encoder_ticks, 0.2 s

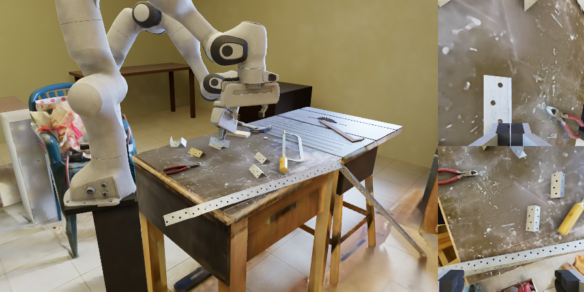R joints -21 -8 12 -141 2 133 -58, 456 -348 251, -1 0 -100, 100 5 -1, 76. L joints -14 34 -20 -114 -22 135 78, 449 -84 86, -36 -31 -88, -64 -61 47, 1. Camera 42 -1251 521, 30 88 -36, 95 -32 0
1813,1961,2188,439,2072,3566,1388,76,1894,2435,1817,753,1794,3586,2930,1

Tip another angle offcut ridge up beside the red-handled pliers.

1813,1961,2188,439,2072,3566,1388,78,1922,2524,1748,854,1802,3380,3078,0
